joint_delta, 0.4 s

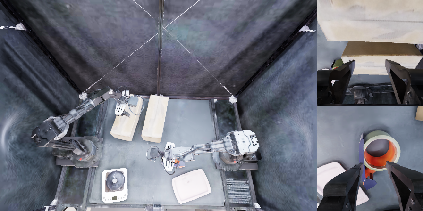R joints 7 11 10 -2 65 15, -44 -63 114, 2 6 -100, 99 -12 1, 38. L joints 47 -7 14 -21 72 61, 216 172 234, -9 -39 -92, 98 -19 -1, 58. Camera -176 11 1143, 43 -1 -90, 2 -100 2

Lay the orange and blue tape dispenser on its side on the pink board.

R517521483503519519499 L500500500500500500501
